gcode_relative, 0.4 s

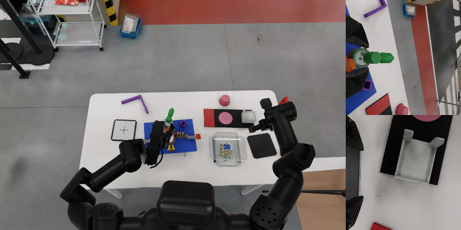R 522 -479 28, 15 4 -99, 17 -99 -1, 80. L 504 52 196, 81 -26 -52, -30 -95 0, 39. Camera 1 41 1280, 45 -2 -89, -3 -100 1

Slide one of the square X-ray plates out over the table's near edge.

T1 G91 G1 X0.2 Y-4.9 Z-2.8 A-0.6 B0.3 C-0.5 S79.8
T2 G91 G1 X0.0 Y0.0 Z0.0 A0.0 B0.0 C0.0 S38.5
